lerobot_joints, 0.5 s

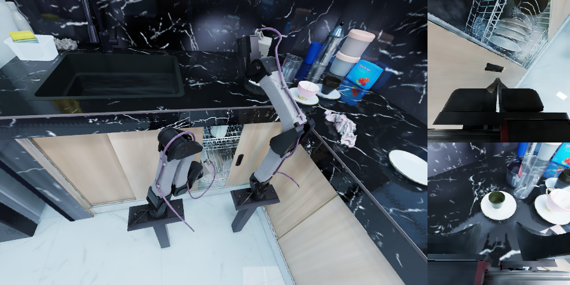R joints 22 87 117 -58 61 23, 351 -240 85, 72 -65 -23, -66 -75 4, 80. L joints -60 108 3 76 -26 28, 213 45 -384, 77 -44 -45, -63 -49 -60, 0. Camera -331 150 416, 65 -24 -72, -22 -97 11
{"right_j1.pos": 22.0, "right_j2.pos": 87.1, "right_j3.pos": 116.8, "right_j4.pos": -58.5, "right_j5.pos": 60.8, "right_j6.pos": 23.4, "right_grip.pos": 92, "left_j1.pos": -59.8, "left_j2.pos": 108.4, "left_j3.pos": 2.5, "left_j4.pos": 75.6, "left_j5.pos": -26.5, "left_j6.pos": 27.7, "left_grip.pos": 0}

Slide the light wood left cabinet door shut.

{"right_j1.pos": 22.0, "right_j2.pos": 87.2, "right_j3.pos": 117.0, "right_j4.pos": -58.3, "right_j5.pos": 60.9, "right_j6.pos": 23.4, "right_grip.pos": 92, "left_j1.pos": -54.5, "left_j2.pos": 109.5, "left_j3.pos": 5.6, "left_j4.pos": 74.8, "left_j5.pos": -21.5, "left_j6.pos": 30.6, "left_grip.pos": 0}
